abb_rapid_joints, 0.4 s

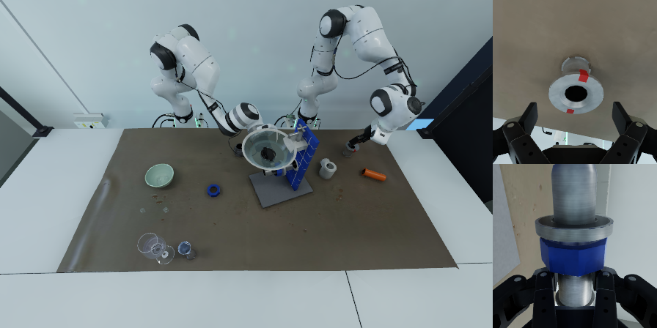R joints 20 22 30 -114 -131 134 48, 560 105 158, 92 30 -26, 25 6 97, 37. L joints 16 -11 4 -138 2 109 3, 341 581 96, -30 -11 -95, 35 -94 -1, 88. Camera 1044 -33 878, -59 3 -81, 2 100 2
T_ROB_R: MoveAbsJ [19.6,21.6,30.2,-114.2,-130.6,134.5,48.3], vmax, fine, tool0;
T_ROB_R: g_MoveTo 36.8;
T_ROB_L: MoveAbsJ [15.8,-10.9,4.3,-137.5,2.0,109.0,2.6], vmax, fine, tool0;
T_ROB_L: g_MoveTo 87.6;

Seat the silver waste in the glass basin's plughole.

T_ROB_R: MoveAbsJ [20.4,22.5,29.6,-113.1,-131.6,135.0,47.9], vmax, fine, tool0;
T_ROB_R: g_MoveTo 0.0;
